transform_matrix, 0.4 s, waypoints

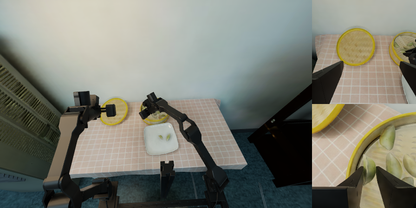R 511 75 89, 38 50 -78, 67 -73 -14, 16. L 349 300 345, 75 -1 -66, 0 -100 2, 85. Camera -94 16 855, 67 -2 -74, -6 -100 -3
right matrix: 0.639 0.670 0.378 0.511 0.470 -0.729 0.497 0.075 0.609 -0.140 -0.781 0.089; gripper: 0.016
left matrix: 0.660 0.000 0.751 0.349 0.012 -1.000 -0.010 0.300 0.751 0.015 -0.660 0.345; gripper: 0.085

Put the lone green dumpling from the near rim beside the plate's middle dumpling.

right matrix: 0.652 0.670 0.354 0.471 0.491 -0.729 0.477 0.067 0.578 -0.137 -0.805 0.131; gripper: 0.011
left matrix: 0.659 0.000 0.752 0.349 0.012 -1.000 -0.010 0.300 0.752 0.015 -0.659 0.345
